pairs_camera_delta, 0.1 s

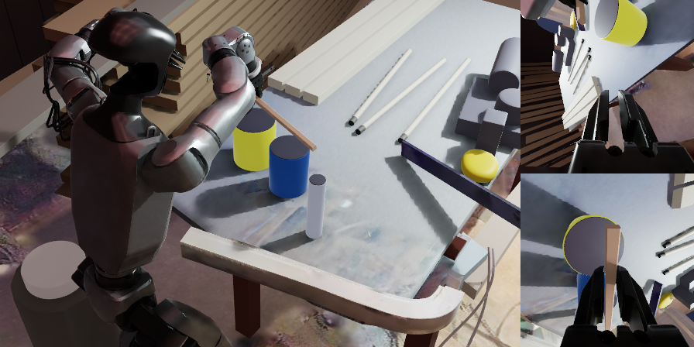R -10 -167 1396, 20 56 80, 76 -61 24, 11. L -192 -261 1474, 80 53 29, -60 71 36, 10. Camera 957, 0 -76 -65

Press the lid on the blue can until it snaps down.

R: position x=+1 y=-3 z=+2 rotation rx=-1.0 ry=+1.7 rz=-1.2 grip=-11 | L: position x=-1 y=-6 z=-2 rotation rx=+0.4 ry=+0.4 rz=-1.3 grip=+1
